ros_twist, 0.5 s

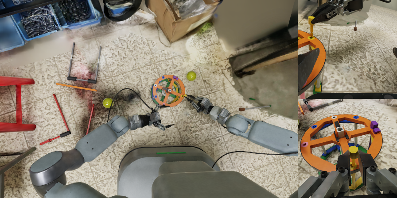R 350 -95 186, 52 69 -50, 80 -60 0, 12. L 244 -11 200, 15 -97 -20, -95 -20 25, 100. Camera 293 200 1105, 5 -9 -100, -1 -100 9

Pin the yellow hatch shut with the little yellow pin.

right_twist: {linear: {x: -0.001, y: 0.002, z: 0.000}, angular: {x: 0.00, y: 0.00, z: 0.00}}
right_gripper: {position: 0.000}
left_twist: {linear: {x: 0.000, y: 0.000, z: 0.000}, angular: {x: 0.00, y: 0.00, z: 0.00}}
left_gripper: {position: 0.100}
